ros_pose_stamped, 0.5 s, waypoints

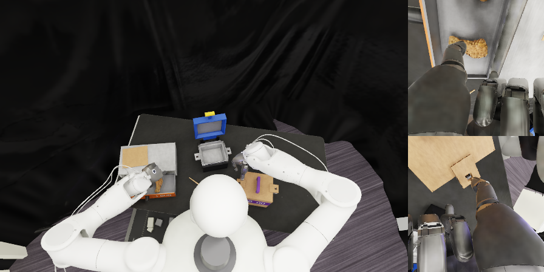R 390 -141 170, -41 -9 -91, -87 -26 42, 55, tips -47 -66 205, -45 -133 203, -23 -72 106, -6 -78 95, 15 -80 89. L 380 302 93, 19 28 -94, 83 -55 0, 66, tips -53 61 200, -52 142 201, -18 76 104, 0 81 93, 21 83 87. Camera 10 32 1243, 48 1 -88, 2 -100 0
right_pose: {position: {x: 0.3897, y: -0.1409, z: 0.1704}, orientation: {x: 0.782, y: -0.586, z: -0.138, w: 0.162}}
right_gripper: {position: 0.0547}
right_thumb: {thumb_x: -0.0474, thumb_y: -0.0659, thumb_z: 0.2053}
right_index: {index_x: -0.0452, index_y: -0.1331, index_z: 0.2029}
right_middle: {middle_x: -0.0233, middle_y: -0.0719, middle_z: 0.1060}
right_ring: {ring_x: -0.0055, ring_y: -0.0775, ring_z: 0.0947}
right_little: {little_x: 0.0152, little_y: -0.0798, little_z: 0.0886}
left_pose: {position: {x: 0.3804, y: 0.3015, z: 0.0933}, orientation: {x: -0.868, y: -0.466, z: -0.150, w: 0.081}}
left_gripper: {position: 0.0658}
left_thumb: {thumb_x: -0.0529, thumb_y: 0.0612, thumb_z: 0.2005}
left_index: {index_x: -0.0515, index_y: 0.1423, index_z: 0.2014}
left_middle: {middle_x: -0.0182, middle_y: 0.0760, middle_z: 0.1039}
left_ring: {ring_x: -0.0002, ring_y: 0.0813, ring_z: 0.0929}
left_little: {little_x: 0.0206, little_y: 0.0830, little_z: 0.0867}

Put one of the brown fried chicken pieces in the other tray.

right_pose: {position: {x: 0.3897, y: -0.1411, z: 0.1704}, orientation: {x: 0.782, y: -0.586, z: -0.138, w: 0.163}}
right_gripper: {position: 0.0572}
right_thumb: {thumb_x: -0.0473, thumb_y: -0.0661, thumb_z: 0.2053}
right_index: {index_x: -0.0451, index_y: -0.1328, index_z: 0.2029}
left_pose: {position: {x: 0.3789, y: 0.3036, z: 0.0364}, orientation: {x: -0.870, y: -0.462, z: -0.153, w: 0.081}}
left_gripper: {position: 0.0684}
left_thumb: {thumb_x: -0.0526, thumb_y: 0.0620, thumb_z: 0.2005}
left_index: {index_x: -0.0515, index_y: 0.1422, index_z: 0.2014}
left_little: {little_x: 0.0206, little_y: 0.0829, little_z: 0.0868}
